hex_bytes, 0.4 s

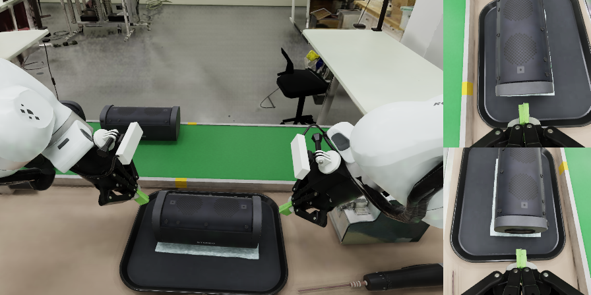R 138 469 393, -57 80 19, 6 -18 98, 0. L -166 467 420, 55 84 3, -7 8 -99, 0. Camera 576, 1 62 79, 100 -1 0

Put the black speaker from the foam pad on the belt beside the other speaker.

85983087E7DF7F17F1FFD7D97FE8247FF7B2800FFA
